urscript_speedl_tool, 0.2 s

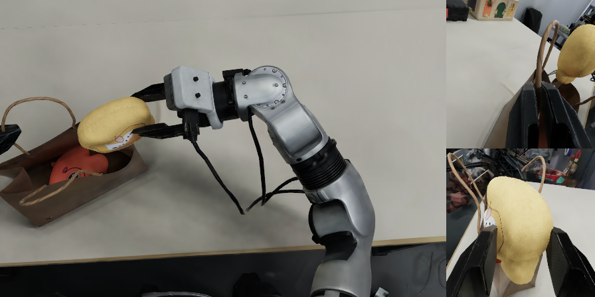R -111 709 217, -98 18 -11, -12 -4 99, 34. L -277 732 200, 82 14 56, 56 -44 -70, 3. Camera 936, 0 97 24, 100 0 0

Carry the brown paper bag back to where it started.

speedl(in_tool([0.000, -0.005, 0.003, 0.04, 0.00, -0.01]), a=5) # right
rq_move(255) # right
speedl(in_tool([0.000, 0.000, 0.000, 0.00, 0.00, 0.00]), a=5) # left
rq_move(255) # left
